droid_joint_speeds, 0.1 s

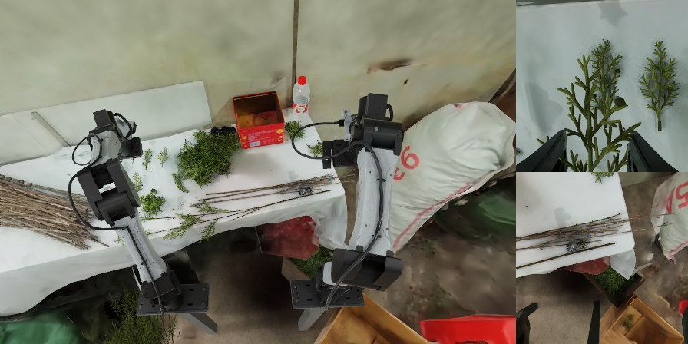R joints -13 77 98 -85 -6 -11, 272 -273 309, 46 1 -89, -1 -100 -2, 98. L joints 23 124 104 -43 9 17, 495 413 104, 48 4 -88, 8 -100 0, 41. Camera -192 -45 938, 57 1 -82, -3 -100 -3

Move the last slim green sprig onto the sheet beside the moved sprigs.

[0.00, 0.00, 0.00, 0.00, 0.00, 0.00, 0.00, 0.19, 0.33, 0.22, 0.03, 0.06, 0.24, 1.00]
